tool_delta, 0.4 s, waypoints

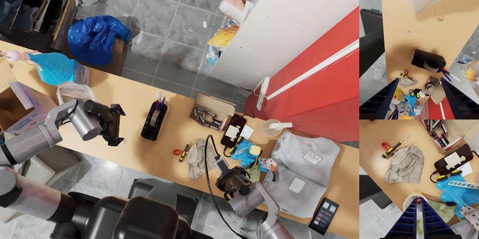R 172 1180 -92, -18 94 28, 83 -1 56, 12. L -245 1095 89, 18 98 -1, 4 0 100, 92. Camera 1338, -2 99 11, 100 2 0

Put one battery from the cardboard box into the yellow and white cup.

R485493498501501503488 L500500500500500500501
